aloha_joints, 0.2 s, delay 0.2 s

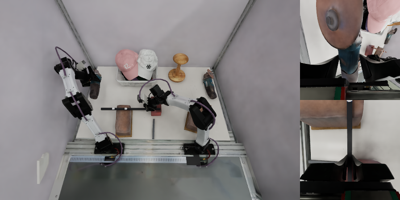R joints 44 107 73 -23 -32 -38, 268 52 77, -3 71 -71, 100 4 0, 14. L joints 28 121 126 -79 35 5, 415 423 212, 48 -40 -78, 16 -83 53, 67. Camera -178 15 964, 51 2 -86, 1 -100 -1
[0.485, 2.111, 2.201, -1.381, 0.611, 0.091, 0.78, 0.760, 1.873, 1.282, -0.394, -0.556, -0.668, 0.16]

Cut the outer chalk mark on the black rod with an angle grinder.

[0.499, 2.095, 2.134, -1.505, 0.685, 0.123, 0.30, 0.760, 1.873, 1.282, -0.394, -0.556, -0.668, 0.00]
